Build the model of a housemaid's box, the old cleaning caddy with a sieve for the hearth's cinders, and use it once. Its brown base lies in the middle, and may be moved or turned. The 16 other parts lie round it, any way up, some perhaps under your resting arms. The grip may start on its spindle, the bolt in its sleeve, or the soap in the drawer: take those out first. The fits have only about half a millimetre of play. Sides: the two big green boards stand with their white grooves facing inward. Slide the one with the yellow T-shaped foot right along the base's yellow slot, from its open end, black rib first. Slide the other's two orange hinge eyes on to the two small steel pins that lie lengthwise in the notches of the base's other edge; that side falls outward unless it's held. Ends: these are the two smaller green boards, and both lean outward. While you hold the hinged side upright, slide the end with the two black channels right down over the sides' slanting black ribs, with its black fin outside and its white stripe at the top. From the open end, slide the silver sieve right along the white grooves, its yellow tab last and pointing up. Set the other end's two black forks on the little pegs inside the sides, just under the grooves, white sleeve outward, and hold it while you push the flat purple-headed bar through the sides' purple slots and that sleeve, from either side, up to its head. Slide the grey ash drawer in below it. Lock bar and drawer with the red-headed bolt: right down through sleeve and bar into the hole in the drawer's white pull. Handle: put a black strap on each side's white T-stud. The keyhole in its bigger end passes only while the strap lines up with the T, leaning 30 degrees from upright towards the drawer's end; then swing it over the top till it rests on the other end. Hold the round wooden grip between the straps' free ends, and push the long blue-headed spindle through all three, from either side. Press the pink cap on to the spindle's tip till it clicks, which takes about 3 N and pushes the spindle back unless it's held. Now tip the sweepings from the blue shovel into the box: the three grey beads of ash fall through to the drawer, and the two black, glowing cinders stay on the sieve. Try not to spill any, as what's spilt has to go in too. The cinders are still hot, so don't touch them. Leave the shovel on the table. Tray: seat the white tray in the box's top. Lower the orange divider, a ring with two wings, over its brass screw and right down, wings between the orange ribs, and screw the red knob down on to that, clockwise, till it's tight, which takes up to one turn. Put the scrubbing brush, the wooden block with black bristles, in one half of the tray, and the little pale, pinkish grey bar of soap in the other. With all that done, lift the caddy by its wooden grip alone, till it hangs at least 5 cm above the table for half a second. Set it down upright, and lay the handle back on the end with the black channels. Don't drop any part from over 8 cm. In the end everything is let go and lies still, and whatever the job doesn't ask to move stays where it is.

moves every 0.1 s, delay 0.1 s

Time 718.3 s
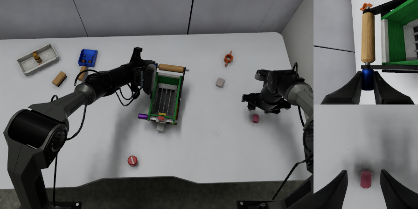C567 R587704333505599509598497479047 L497686367561554557489578438017

R501495485494503504500 L502500500
R502495486494503504500 L502500500
R501495487494503503500 L502500499
R502495490496503502500 L502500500
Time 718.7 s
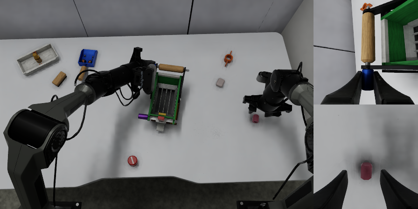C567 R587703330501600503597500476047 L497686367561554557489578438017

R502496492497502501500 L502501500
R503496495 L502500500
R503496495 L502500500
R503496495 L502500499
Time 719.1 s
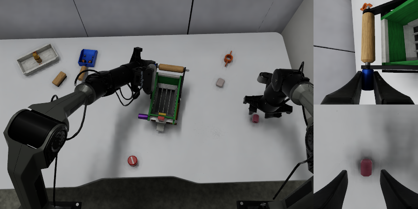C567 R587703329500600501597501475047 L497686367561554557489578438017

R503496495 L502500500
R503497495 L502500500
R503496495 L502500499
R502496495 L502500500
R502497495 L502500500
R502497495 L502500499
R502496495 L502500499
R502496495 L502500500
R502497496 L502500500
R502499496 L502500499
R502499497 L502500499
R502499496 L502500500
R502499496 L502500500
R502499496 L502500499
R502499496 L502500499
R502499496 L502500500
R502499496 L502500500
R502500497 L502500500
R501500498 L502500500
L502500499
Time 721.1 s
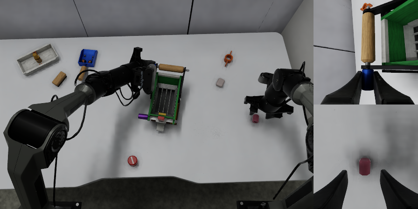C567 R587703328500600500597500474047 L497686367561554557489578438017

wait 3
R500508499
R500515499
R501519498500501500500
R501520498
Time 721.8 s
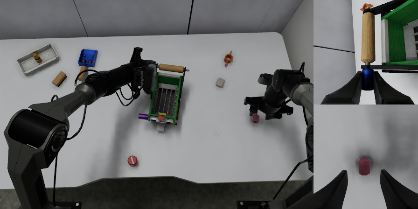C567 R587704327500600500597500474047 L497686367562554557489578438017

R501518499
R500516500
R500514500
R500513500
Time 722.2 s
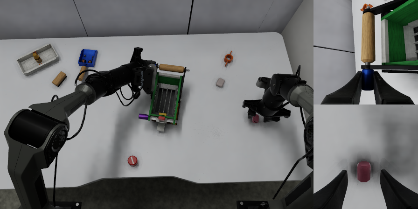C567 R587709327499600500597501474047 L497686367562554557490578438017

R500513500
R500513500
R500511500
R500508499
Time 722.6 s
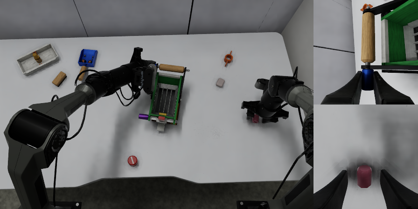C567 R587711327499600500597501474047 L497686367562554557490578438017

R500505499
R501505499
R501505499
R500504499
R500504499
R500504499
R500504499
R500504499
R500504500
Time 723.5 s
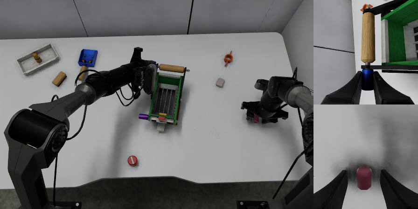C567 R587712327499600500596501474047 L497686367562554557490578438017

R500503500
hold
hold
hold
R500501500500500500460
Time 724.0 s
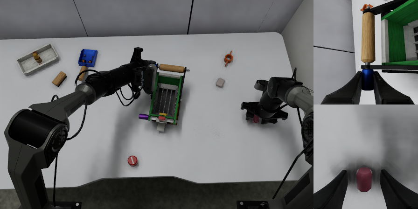C567 R587713327499600500596501473047 L497686367562554557490578438017

R500501500500501500460
R500501500500500500467
R500500500500500500481
R500500500500500500481
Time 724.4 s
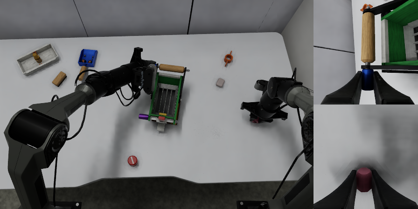C567 R587713327499600500596501473020 L497686367562554557490578438017

R500500500500500500481
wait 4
R498486500
R497472500500501500490
R485470503501509500490
R473473506501517501490
R463484507501522501490
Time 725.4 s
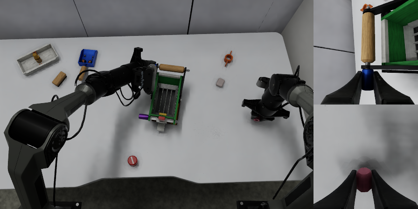C567 R586708327500600500595500467020 L497686367562554557490578438017

R460490506501524502490
R459493505501524502490
R459494504501525502490
R458494502500525502490
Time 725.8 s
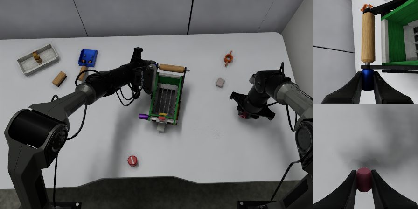C567 R574705329499600501583501444020 L497686367562554557490578438017

R458496500500525502490
R458497498499525502490
R458497496499525502490
R458497495498525502490
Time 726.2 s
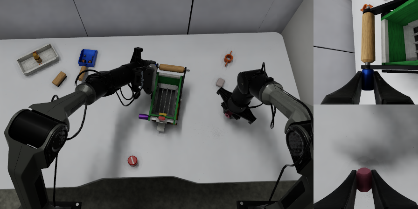C567 R561705329499600502564503424020 L497686367562554557490578438017

R458497494498525502490
R459497492498525502490
R459497490498525502490
R462500489498523502490
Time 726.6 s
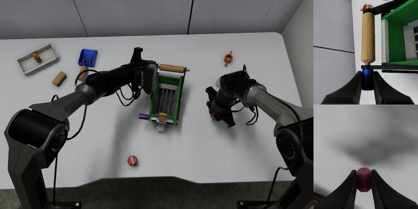C567 R548705327498600502541503409020 L497686367562554557490578438017

R466503490498520501490
R472504493498516501490
R481507497499510501490
R489509500500505501490
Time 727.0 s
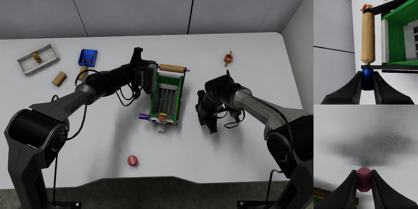C567 R539706323498600499520500402020 L497686367562554557490578438017

R493510501
R495510500
R496510498
R497507497
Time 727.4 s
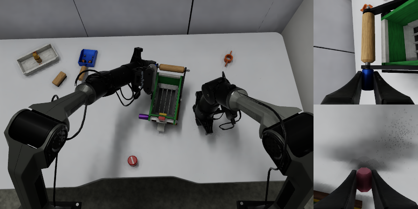C567 R537709324497600501517501401020 L497686367562554557490578438017

R497506498
R497507498
R497507498
R497505498
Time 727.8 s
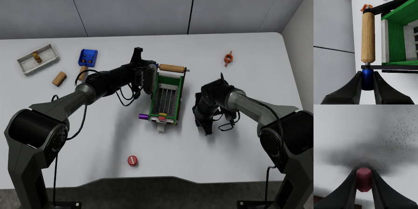C567 R537712324497600500517501401020 L497686367562554557490578438017

R497502498
R497501498
R498501498
R498500497
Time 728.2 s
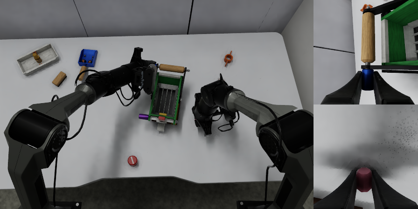C567 R537713324497600501517501401020 L497686367562554557490578438017

R498500497
R498500497
R497500498
R497500498
R498500498
R498500499
R498500499
R498500499
R498500499500500500528
R498500499500500500528
R498500499500500500523
hold
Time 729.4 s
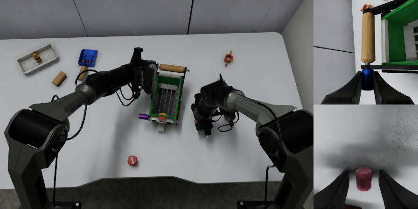C567 R537713324497600501517501401045 L497686367562554557490578438017

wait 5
R500490499
R500481500
R501474500
R501468501
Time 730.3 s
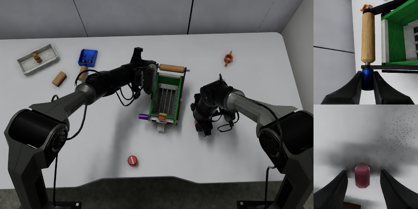C567 R537711323497600500517501401047 L497686367562554557490578438017

R500476501
R500485501
R500491501
R500493501
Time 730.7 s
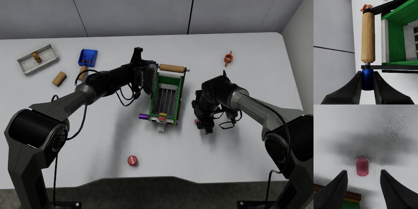C567 R537706323497600500517500401047 L497686367562554557490578438017

R500493501
R500493502
R500493502
R500493502
R500493502
R500493502
R500495501
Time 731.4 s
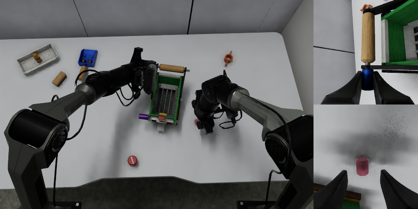C567 R537705323497600500517500401047 L497686367562554557490578438017

R500497501
hold
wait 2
R501498500500492501500
R503496501501484501500
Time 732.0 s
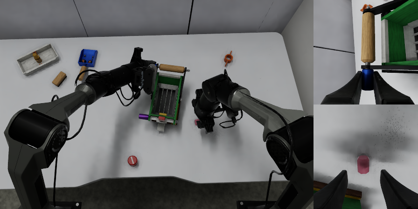C567 R536704323497600500517501401047 L497686367562554557490578438017

R503495501501478502500
R503495501502476502500
R503495501502476502500
R504495501502476502500
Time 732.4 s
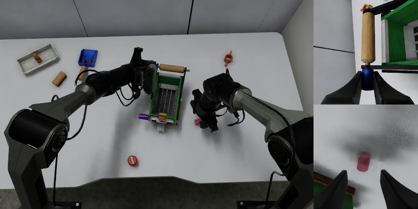C567 R537703323495600501539503408047 L497686367562554557490578438017

R504495500502476501500
R504495500502476501500
R504495501502476501500
R504496501502475502500
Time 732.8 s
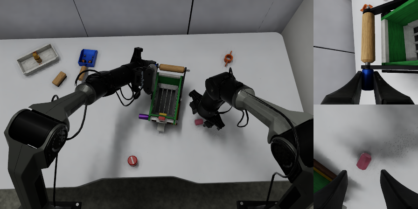C567 R537701324493600501562505422047 L497686367562554557490578438017

R504496501502475502500
R503495501502476502500
R503495501502476502500
R503494502503476502500
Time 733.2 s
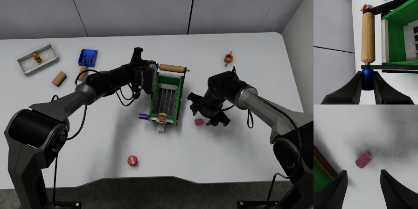C567 R538699323491600501581508442047 L497686367562554557490578438017

R504494502503476502500
R503494502503476502500
R503495502503476502500
R503495502504476502500
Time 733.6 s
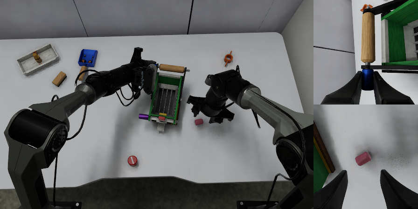C567 R538698324488599500593511465047 L497686367562554557490578438017

R503495502504476502500
R503496502504476502500
R503498501503476502500
R503498501503476502500
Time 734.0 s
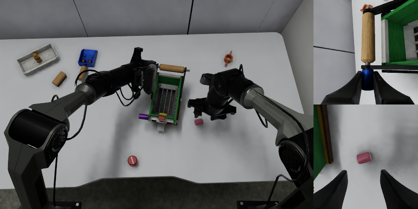C567 R539696324486599501599514492047 L497686367562554557490578438017

R503499501504476502500
R503499501504476502500
R504500501504476502500
R504502500504476502500
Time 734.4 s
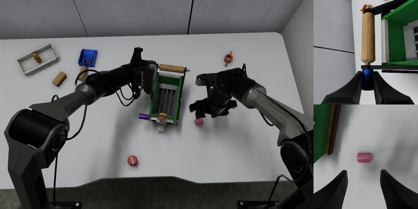C567 R539695324483599500597516519047 L497686367562554557490578438017

R504503500504476502500
R503504501504476502500
R503504501504476502500
R503505501504476502500
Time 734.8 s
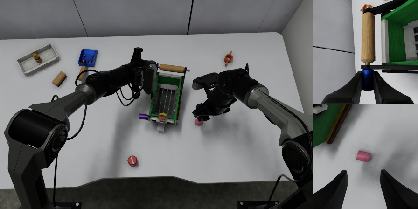C567 R540695324481598498588517545047 L497686367562554557490578438017

R503506501504476502500
R503507501505476502500
R503507502505476502500
R503507502505476502500
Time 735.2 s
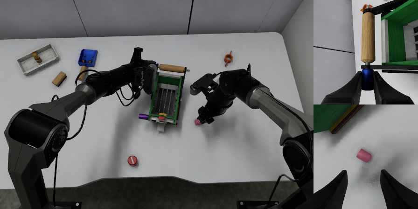C567 R540696324480598496572517567047 L497686367562554557490578438017

R503507503506477502500
R503508502506477502500
R503508502506477502500
R503507502506477502500
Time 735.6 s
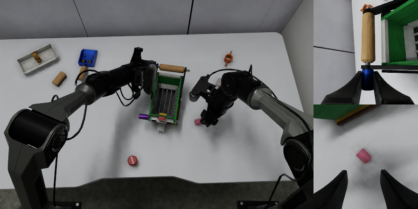C567 R541697324478598496551515585047 L497686367562554557490578438017

R503507502506477502500
R503507503506477502500
R503507503506476502500
R502507502506476502500
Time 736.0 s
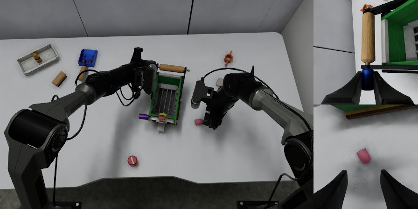C567 R541698324477597496523510597047 L497686367562554557490578438017

R503508501505477501500
R503509501505477501500
R503509501506477501500
R503510501506477501500
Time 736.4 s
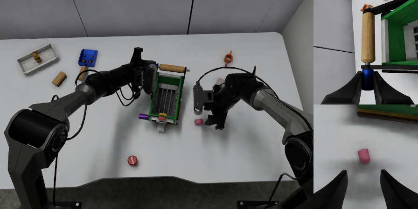C567 R541699324476597495500505600047 L497686367562554557490578438017

R503508501504485501500
R503507501502492501500
R502506500
R502506500
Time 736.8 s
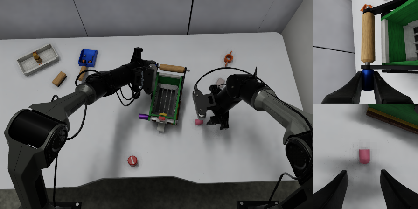C567 R542699324476597495483500599047 L497686367562554557490578438017

R502506500
R502506500
R502506501
R502506500
R502506501
R502506501
R502506501
R502506500
R502506500
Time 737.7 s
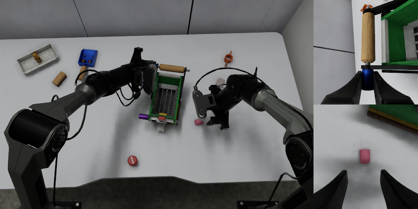C567 R542700324475597495482500598047 L497686367562554557490578438017

R501505500
R501505500
R501505500
R501504500
R501504500
R501504500
R501504500
R501504500
R501504500
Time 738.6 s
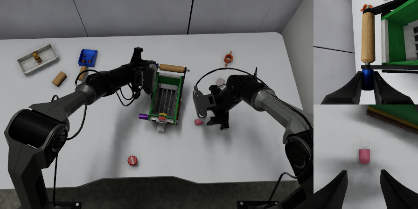C567 R542700324475597496483500599047 L497686367562554557490578438017

R501502500
hold
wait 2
R497509500
R495516500
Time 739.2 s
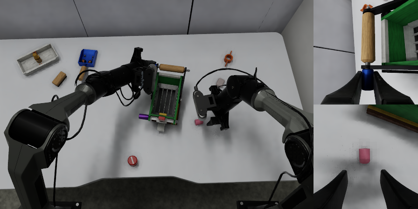C567 R542701325475597495483500599047 L497686367562554557490578438017

R493519499
R494517499
R493514499
R494511500
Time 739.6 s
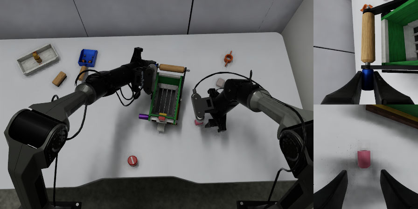C567 R541707325475597495484501599047 L497686367562554557490578438017

R494510500
R495506499
R495506498
R495507498
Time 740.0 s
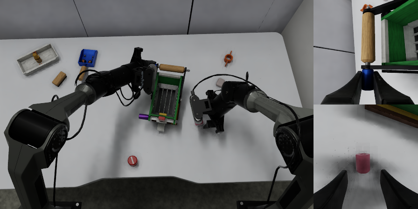C567 R541710325475597496485500599047 L497686367562554557490578438017

R495508498
R495506498
R496503499
R497501499
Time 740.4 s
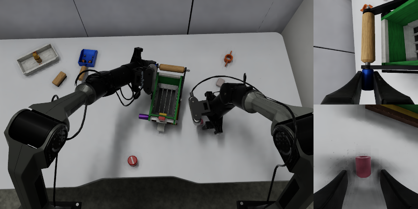C567 R540712325475597496485501599047 L497686367562554557490578438017

R497500499
R497500499
R497500499
R497500499
R497500499
R497500499
R497500499
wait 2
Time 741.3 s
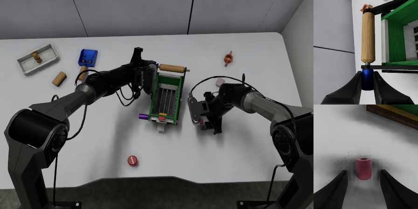C567 R539712324475597495484500599047 L497686367562554557490578438017

hold
hold
R500500500500499500460
R500500500500499500460
R500500500500499500467
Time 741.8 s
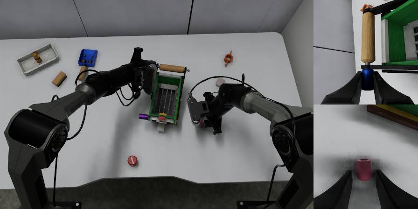C567 R539712324475597495483500599026 L497686367562554557490578438017

R500500500500500500482
R500500500500500500482
R500500500500500500482
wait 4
R501487501
R501473502
R505469514506505497490
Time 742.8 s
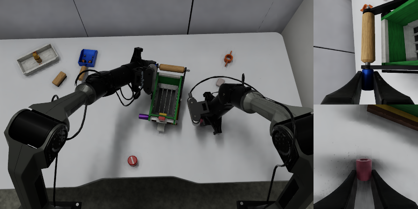C567 R539711324475597495483500599019 L497686367562554557490578438017

R510469525512508494490
R513476534517511493490
R513480540519511494490
R510479545522511496490
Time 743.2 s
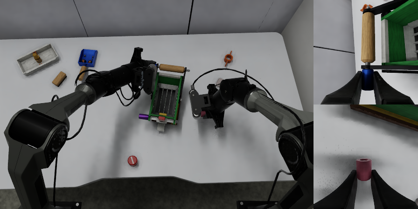C567 R542704330481598506490492599019 L497686367562554557490578438017

R508477546523511498490
R503472546524510500490
R500469546525509502490
R495464544525508504490
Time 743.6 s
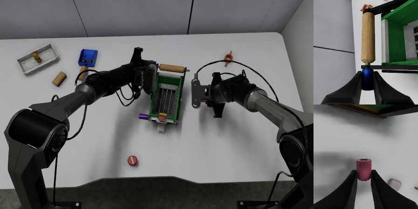C567 R544700343486595529501471596019 L497686367562554557490578438017

R492461543525507507490
R485461538523505508490
R480462534521503509490
R481470524515501507490
